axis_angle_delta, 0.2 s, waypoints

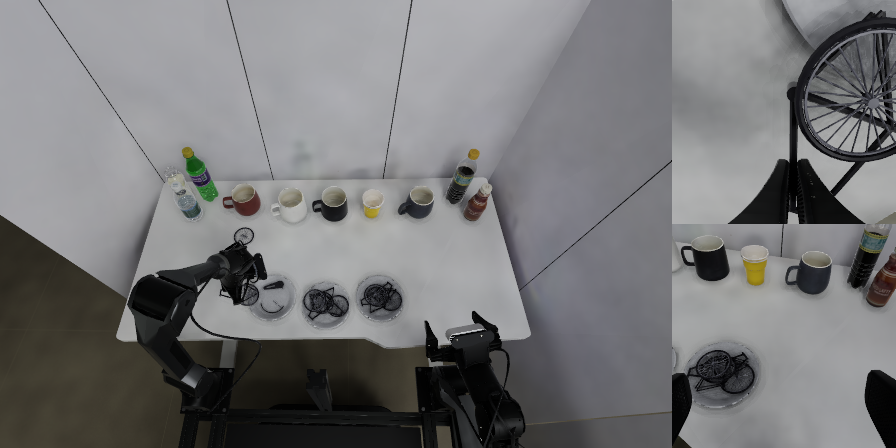R 102 -285 273, 88 12 -47, 17 -98 8, 100. L 261 284 56, 0 35 -93, -93 -34 -13, 4. Camera -122 -43 1077, 51 1 -86, 1 -100 -1

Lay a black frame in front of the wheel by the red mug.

left position: 0.2 0.1 0.6; rotation: 0.11 -0.88 -0.47 1.4; gripper: 0.0
